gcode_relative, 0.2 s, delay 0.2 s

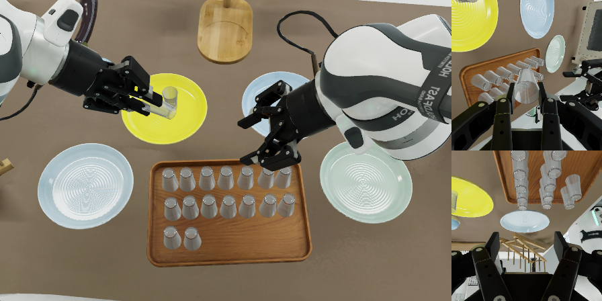R 370 -20 188, -7 69 -72, -100 -9 1, 67. L 423 144 204, 5 -74 -68, 6 -67 74, 33. Camera -16 3 850, 49 1 -87, 6 -100 2

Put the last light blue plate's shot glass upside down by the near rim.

T1 G91 G1 X24.1 Y-7.1 Z1.4 A5.2 B0.3 C0.0 S67.3
T2 G91 G1 X9.1 Y-24.7 Z-0.3 A-5.3 B-0.5 C0.1 S0.3
